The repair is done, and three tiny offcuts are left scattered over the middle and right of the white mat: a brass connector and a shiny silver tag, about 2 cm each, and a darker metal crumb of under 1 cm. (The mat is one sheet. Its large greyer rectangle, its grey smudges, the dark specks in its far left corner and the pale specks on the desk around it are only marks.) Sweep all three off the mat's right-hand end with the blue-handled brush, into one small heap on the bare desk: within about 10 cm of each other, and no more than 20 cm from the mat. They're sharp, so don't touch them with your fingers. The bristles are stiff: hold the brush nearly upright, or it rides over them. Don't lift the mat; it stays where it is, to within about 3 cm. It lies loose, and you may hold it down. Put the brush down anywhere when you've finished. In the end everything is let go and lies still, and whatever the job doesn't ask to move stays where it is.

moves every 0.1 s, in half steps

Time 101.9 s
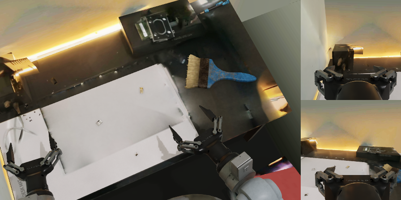C569 R525749336443526578581502558102e615728200 L423749321469525592595500532102e482747171

R515502512498494495500
R532504523495486490500
R553502540495482485491e579488575
R561504547492480482491e586480588
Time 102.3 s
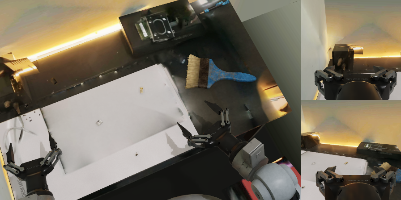C569 R530750339438532571576502565100e622727207 L423749321469525592595500532102e482747171

R548502537496484483493
R547500539497486484492
R553506540491480484494
R549502540497486486500
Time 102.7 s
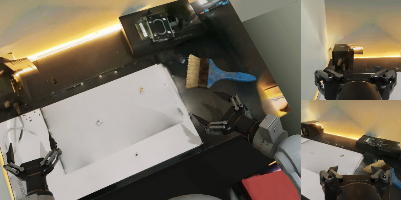C569 R541752347432544559565497576089e636722224 L423749321469525592595500532102e482747171

R553502541497486486493
R554508538491480484494e565442587
R552502543496486483495e556444577
R550506538496484483493
